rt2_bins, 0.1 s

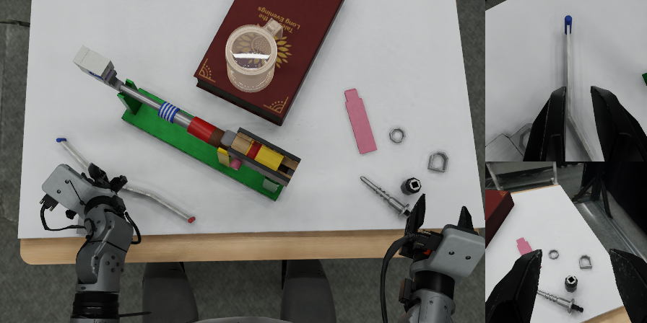R 187 -284 211, 88 -32 -34, -35 -94 0, 53. L 286 241 42, 67 36 -65, 64 -72 27, 19. Camera 125 -11 952, 18 -1 -98, -4 -100 0

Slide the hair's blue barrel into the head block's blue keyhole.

0 128 128 128 128 128 128 88 128 128 128 128 128 128 199
